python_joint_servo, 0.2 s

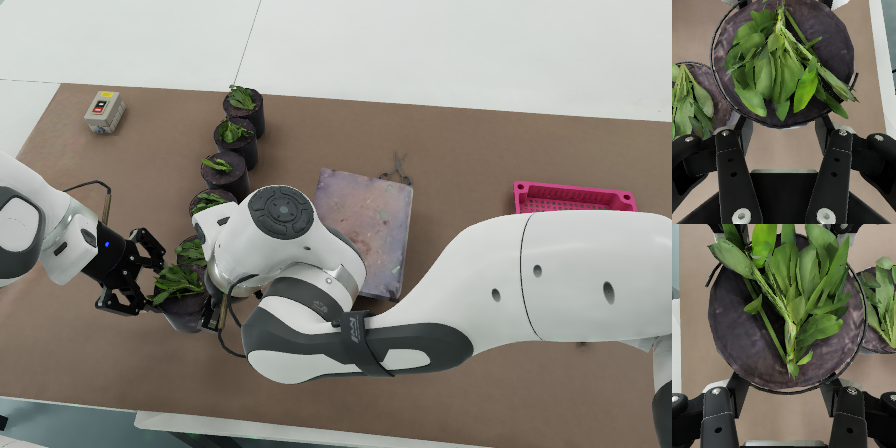R joints 23 21 43 -111 -10 152 -15, 294 243 135, 5 44 -90, 100 -10 1, 56. L joints -13 -41 13 -162 -24 116 108, 303 327 136, -5 -49 -87, -100 9 1, 56. Camera -10 5 864, 54 6 -84, 9 -100 -1
right.servo_j([0.397, 0.365, 0.748, -1.934, -0.182, 2.648, -0.267])
right.gripper.move(0.056)
left.servo_j([-0.220, -0.713, 0.234, -2.821, -0.418, 2.025, 1.890])
left.gripper.move(0.056)

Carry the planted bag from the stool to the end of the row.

right.servo_j([0.494, 0.478, 0.663, -1.901, -0.270, 2.780, -0.190])
left.servo_j([-0.262, -0.661, 0.237, -2.886, -0.464, 2.140, 1.942])
